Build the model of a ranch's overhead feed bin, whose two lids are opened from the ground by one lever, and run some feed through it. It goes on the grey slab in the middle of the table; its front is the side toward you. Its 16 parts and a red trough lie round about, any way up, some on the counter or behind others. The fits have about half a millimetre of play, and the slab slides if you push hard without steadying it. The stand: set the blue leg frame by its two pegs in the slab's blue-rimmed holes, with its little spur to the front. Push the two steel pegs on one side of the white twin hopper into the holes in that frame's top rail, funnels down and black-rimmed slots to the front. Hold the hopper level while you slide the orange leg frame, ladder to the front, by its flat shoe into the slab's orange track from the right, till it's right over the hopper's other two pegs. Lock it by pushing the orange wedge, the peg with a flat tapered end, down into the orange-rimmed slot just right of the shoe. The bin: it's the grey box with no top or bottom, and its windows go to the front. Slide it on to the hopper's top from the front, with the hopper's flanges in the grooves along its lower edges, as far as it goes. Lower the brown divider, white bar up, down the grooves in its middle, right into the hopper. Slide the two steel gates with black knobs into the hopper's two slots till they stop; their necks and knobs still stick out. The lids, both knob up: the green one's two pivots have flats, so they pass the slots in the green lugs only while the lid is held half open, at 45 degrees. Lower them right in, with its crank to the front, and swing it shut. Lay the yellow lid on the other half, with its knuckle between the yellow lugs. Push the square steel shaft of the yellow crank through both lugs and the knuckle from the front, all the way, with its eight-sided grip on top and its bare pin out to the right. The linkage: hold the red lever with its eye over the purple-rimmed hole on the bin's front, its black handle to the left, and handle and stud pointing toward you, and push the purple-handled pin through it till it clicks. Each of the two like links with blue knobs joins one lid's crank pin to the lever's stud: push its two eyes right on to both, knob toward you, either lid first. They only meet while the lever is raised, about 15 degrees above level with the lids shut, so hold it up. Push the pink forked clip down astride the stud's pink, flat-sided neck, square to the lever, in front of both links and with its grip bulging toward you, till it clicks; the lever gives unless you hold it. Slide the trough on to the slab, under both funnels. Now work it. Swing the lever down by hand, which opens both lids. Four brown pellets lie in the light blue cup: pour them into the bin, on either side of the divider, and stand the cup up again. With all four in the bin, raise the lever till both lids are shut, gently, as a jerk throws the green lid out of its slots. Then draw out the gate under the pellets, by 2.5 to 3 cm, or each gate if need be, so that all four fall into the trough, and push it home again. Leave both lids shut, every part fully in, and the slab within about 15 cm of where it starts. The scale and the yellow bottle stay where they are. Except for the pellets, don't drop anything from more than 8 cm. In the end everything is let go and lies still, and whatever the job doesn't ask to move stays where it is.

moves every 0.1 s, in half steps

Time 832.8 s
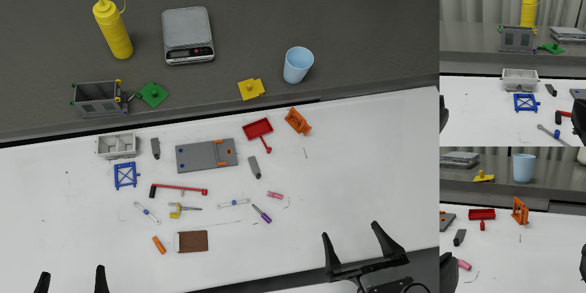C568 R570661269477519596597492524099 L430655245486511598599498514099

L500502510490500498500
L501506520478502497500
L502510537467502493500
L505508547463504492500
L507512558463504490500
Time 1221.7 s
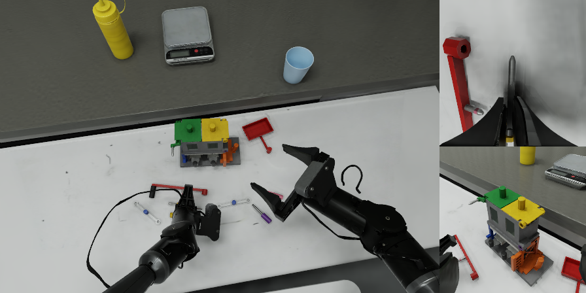C568 R525643297427536558563500578099 L478699285492589545489544411004

L500464500500498498496
L502450502
L503440507500490488496
L502436511495484479496
L502440511493476470496
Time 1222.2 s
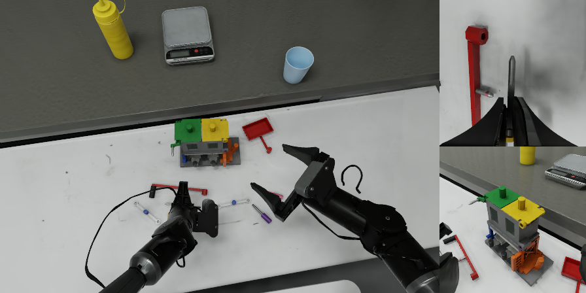C568 R525643297427536558563500578099 L477692284494591541499541409005

L505442509491474466496
R483498491492500509495 L509446508492474464496
R469494481487502518495 L511446510492474464496
R457492475479506527489 L513448510492474462496
R456488473474510534491 L513450510492474462496
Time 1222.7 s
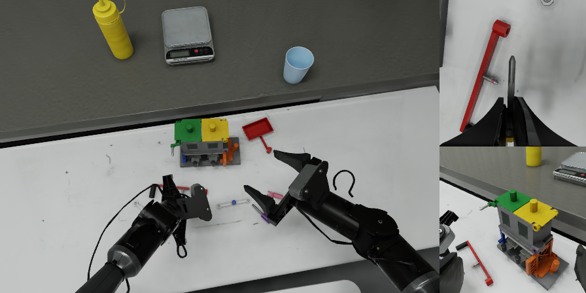C568 R520643294425534557563510577089 L477684284506595532527529408005

R459486475472510538488 L513450510494474461496
R461484476474510538492 L515450510494472461496
R463484476476508537489 L516450513494472461496
R463484476476506537492 L516450513494472461496
R463482476478506537488 L516450515496472461496
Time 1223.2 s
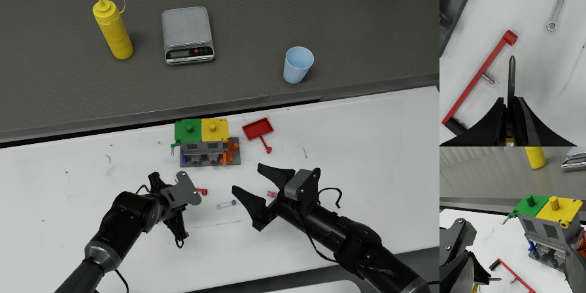C568 R513642289423527558564541565071 L477679284521594526551512415005

R463480476480504535491 L516450513496472461496
R463480476480504535488 L516450513496472461496
R463480478482502536492 L516450513494470459496
R461478478484502536489 L516450515494470459496
R459474479486502538492 L516450515494470459496
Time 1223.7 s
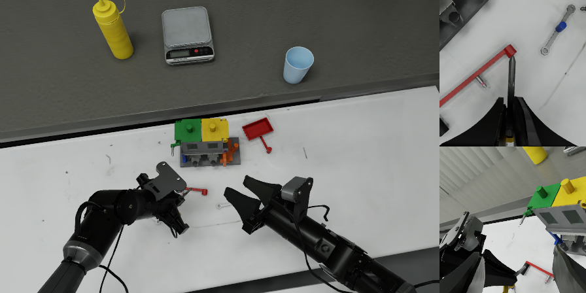C568 R508643285423524559558565550053 L477673285536590525569492428005

R457466477487502541493 L516450513494470459496
R457462479489504543500 L517450511492468458496
R457458479489506545500 L517452509492468458496
R457456479489506545500 L515454506491466456496
R459454479491508543500 L515456506491468456496
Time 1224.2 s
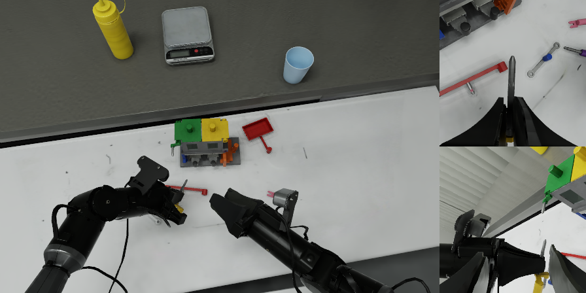C568 R500643280422518560543585531048 L478667286550582529579471445005

R457454479493510543500 L515454506489468456496
R456450481496510540500 L515452506489468456496
R456444483500510538500 L515452506489468456496
R469442491510506528500 L517450505489466456496
R484444497515502519500 L517450507489468456496
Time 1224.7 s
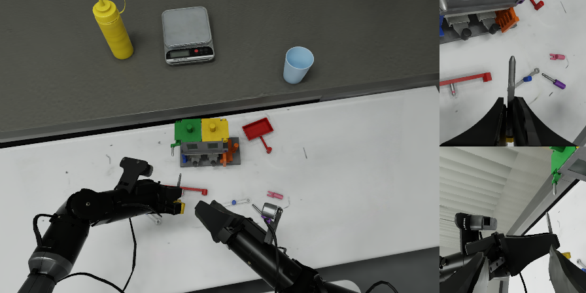C568 R493643276424514564529595514048 L478661287560572535579449467005

R491448503520500513500 L515448506489468454496
R492448501522498512500 L513448508489466454496
R492448501522498512500 L513446508489468454496
R492448501522498512500 L515444510491468454496
R492456499519498509500 L512440512491466454496
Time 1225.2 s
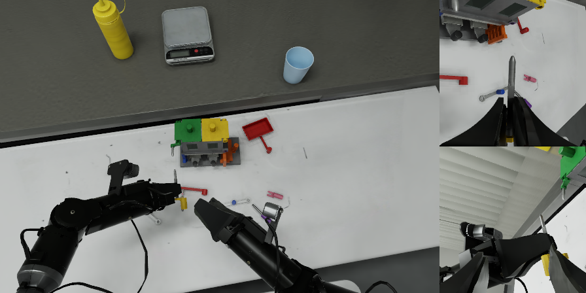C568 R493641276424510565527595517048 L478656287567561542571431487005

R494468499513498506500 L510438512491466454496
R496482499508498503500 L508440511491468456496
R498492500 L508444511492472460496
L508450511495478465496
L508458511498484473496
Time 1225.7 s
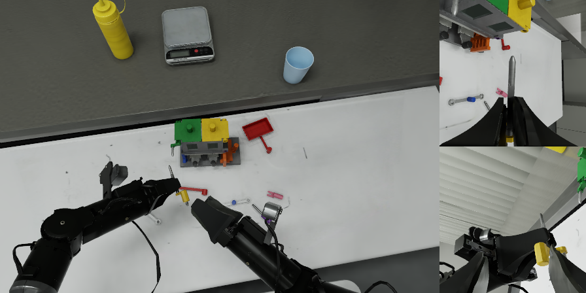C568 R491637276423504564524594523048 L478648288569550552556417506005

L509460509498486475496
L509460508498488477496
L509458506498488475496
L509456506500488476496
L511462506501492480496
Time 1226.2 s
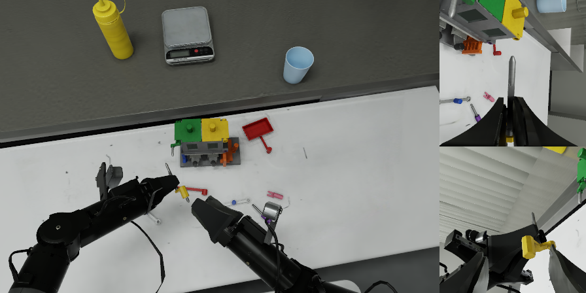C568 R491637276423504564524594523048 L478645289568547556549414512005

L511468508503494484496
L509474508502498486496
L509476506502498486496
L511474506502498486496
L512474504502500486496
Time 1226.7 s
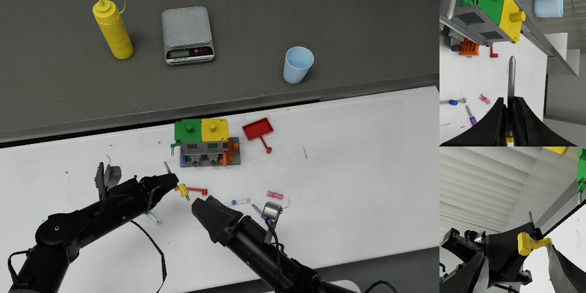C568 R492637276423504564524594523048 L478644289568545558546412514005

L510478504504500490496
L508484501503502492496
L506488501
L504492499
L502494500
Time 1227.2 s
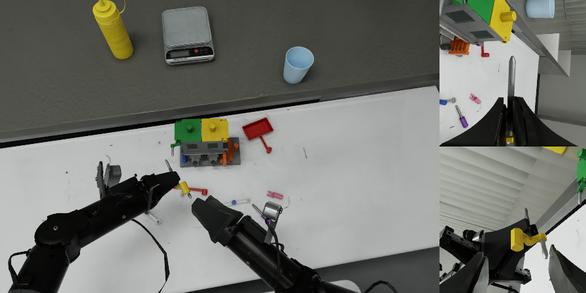C568 R492637276423504564524594523048 L479642290570542558542410513005

hold
hold
hold
hold
hold
R490500511502500498478
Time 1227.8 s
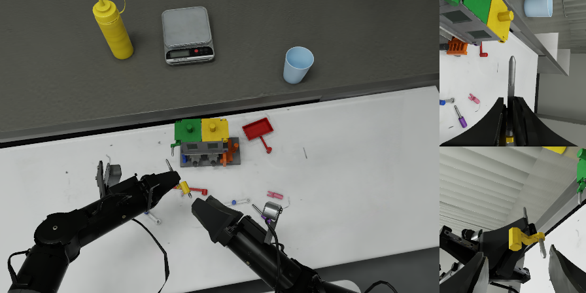C568 R491637276423504564524594523043 L479641290570541558542410512005

R481498519502502498478
R474498524502500498489
R473498520
R480500513
R482500509
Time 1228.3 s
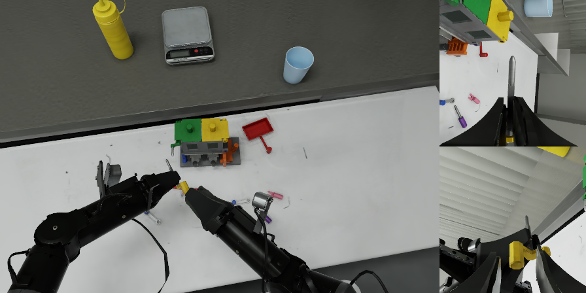C568 R487636281424503565524594524027 L479641290570541558542410512005

R485500508
R485500508
R485498508
R487498508
R491496505
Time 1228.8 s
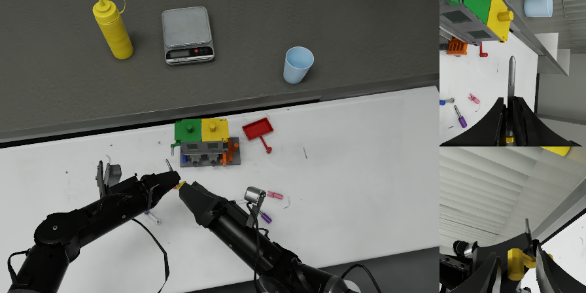C568 R484637283424504565525594523027 L479641290570541558542410512005

R493496505
R491496503
R494496501
R498496500
R500496498
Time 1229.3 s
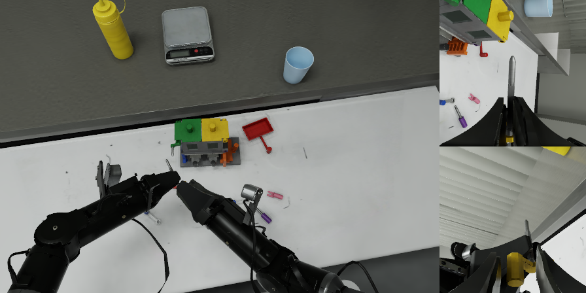C568 R483637284424504565525594523027 L479641290570541558542410512005

R500494498
R501494496
R501494496
R500494498
R500494498
R500494498
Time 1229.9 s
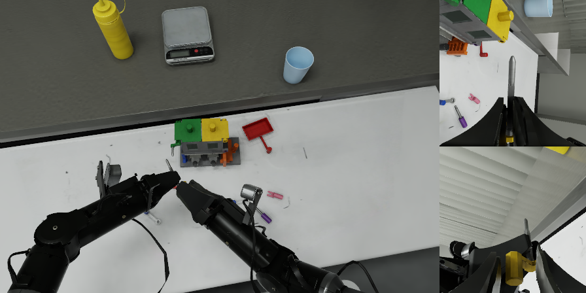C568 R483637284424505564525594523027 L479641290570541558542410512005

R500494498
R502494498
R500494498
R500496500
hold
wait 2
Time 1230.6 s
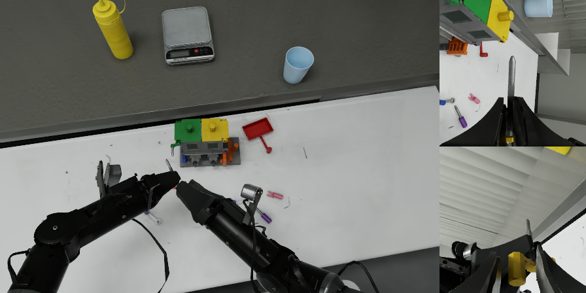C568 R483637284423504564525594524027 L479641290570541558542410512005

R500498500502500500473
R500500500502500500473
R500500500502500500487
R502500500500500500489
R502502500500500500489
R502502500500500500489
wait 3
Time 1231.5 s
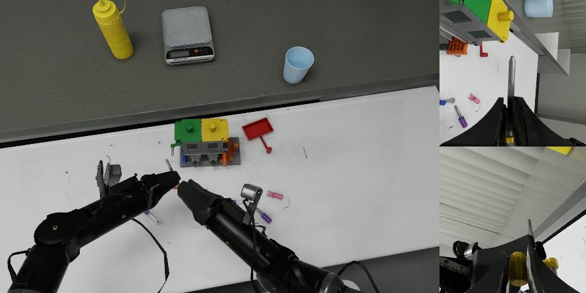C568 R483637284423504564525594524012 L479641290570541558542410512005

hold
R523514498501508494490 L500502500500500500514
R546526493500514486490 L500502500500498500512
R561534496502522478490 L493496495500498500508
R565536498500526474490 L483494489
R560538504500528472490 L473486479
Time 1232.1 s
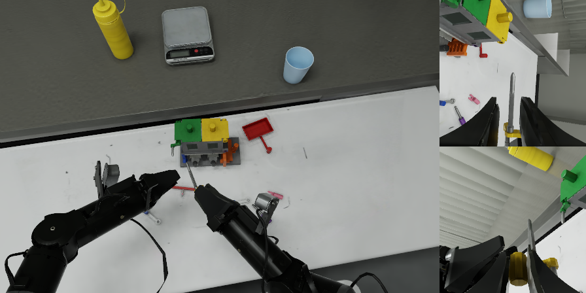C568 R492640283432510572537590522012 L478640289570541559542410512016

R556542507501530470490 L466484470
R542546515499526469490 L469466489505506507500
R529546521499524471490 L474450512512510514500
R519544521498518473490 L479440529516512517500
R511550530499518471490 L481456542515516521496
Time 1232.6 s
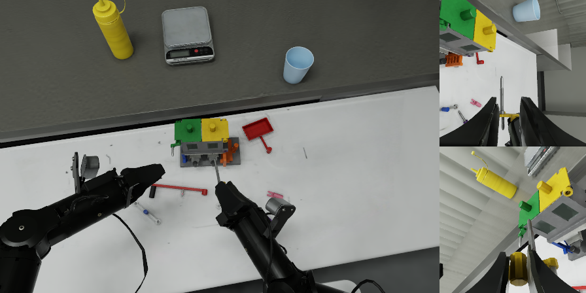C568 R502646287450519584554583513012 L472630290570541558550413501015

R510556540499520467490 L480474547512518526500
R507556544499520469490 L484496550511520530495
R508552542498516473490 L488510547513522532500
R503544535499510480490 L497524546515522533500
R498540528499506484490 L503530545517522535500
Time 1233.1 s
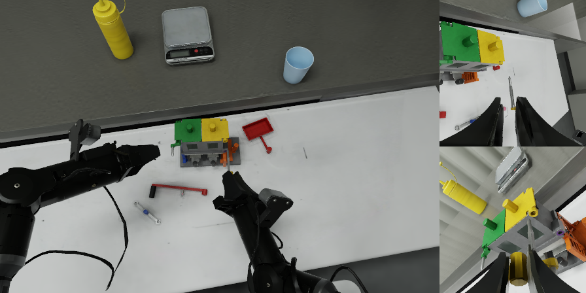C568 R506654295466525590568574505012 L470630299570551550565426485009

R492532525498500489490 L509530546521522534500
R488528522497498491490 L515528545523524534500
R486520514499496494490 L515526547525524534500
R481518505497492495490 L515522547525524534500
R482514499496492497490 L515520547527524535491
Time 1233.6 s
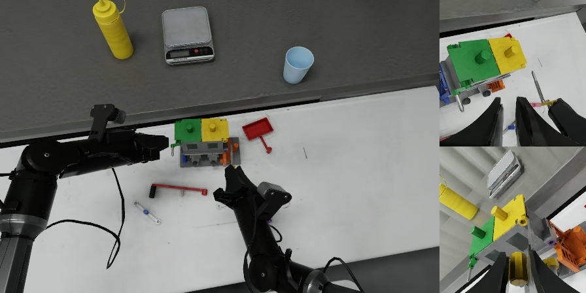C568 R507656299469526592570572503012 L472638308566562543575446463005

R482514497496492497490 L515518547527524535491
R481514495496492497490 L517516547529524535500
R481514495496492497490 L516514549529522535500
R485512495496494497490 L516512551531522533500
R490508498 L515510555531522533500
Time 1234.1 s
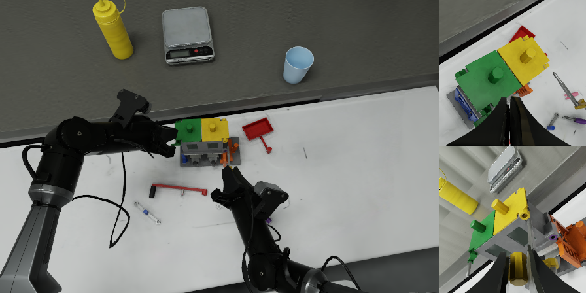C568 R505657299467527590570571504012 L476646317559570539575470442000

R496504499 L514510563533522534500
L516510567535520534500
L516522563529520531500
L517532559526518528500
L511518544523510520500
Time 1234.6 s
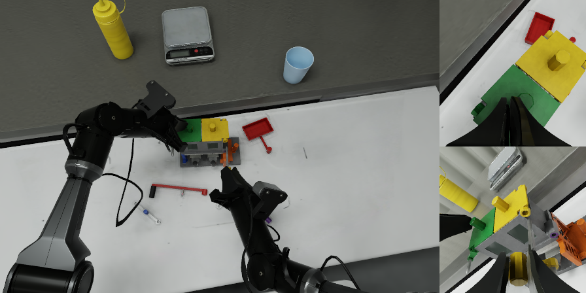C568 R505658299467528590570571504012 L479657327551578537567491426000

L505516529518504513500
L502508523517498507500
L499502518515496505500
L498512510509496506500
L498522502501498506500
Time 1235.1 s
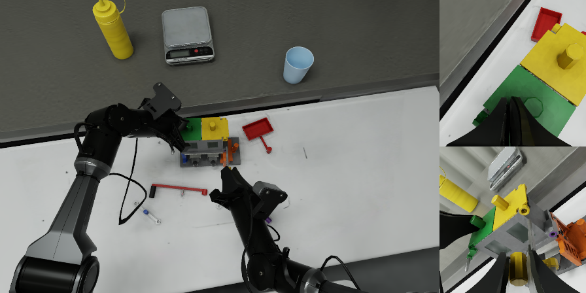C568 R505658299467528590570571504012 L479660329550577539565496424000

L498522500
L496530497499498506500
L497534495497498508500
L495540493495498507500
L495544493493498507500
L495550491492498509500
L493554491491500509500
L494556489491500509500
L493554491491500509500
L493554491491500509500
L493554491491498509500
L493554491491498509500
L493554491491498509500
L493554491491498509500
L493554491491498509500
L493554491491498509500
R498498502 L493554491491498509500
R497496504 L493554491491498509500
R495494503 L493554491491498509500
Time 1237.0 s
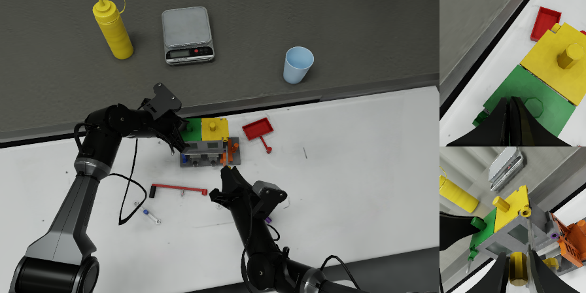C568 R504657299467527590571571505012 L479660329550577539565497424000

R495496505498500502490 L493554491491498509500
R497498508 L493554491491498509500
R496500510 L493554491491498509500
R498502510 L493554491491498509500
R496502510 L493554491491498509500
